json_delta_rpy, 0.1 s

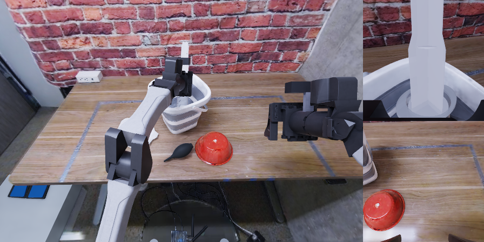R 337 -253 213, 73 0 -69, -2 -100 -2, 74. L 642 28 155, 84 -29 -47, -28 -96 9, 45. Camera 18 52 631, 68 -1 -73, -3 -100 -1

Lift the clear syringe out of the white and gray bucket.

{"left": {"position": {"x": -0.2, "y": -0.9, "z": -2.7}, "rotation": {"roll": -0.2, "pitch": 0.2, "yaw": 0.0}, "grip": 0.44}}
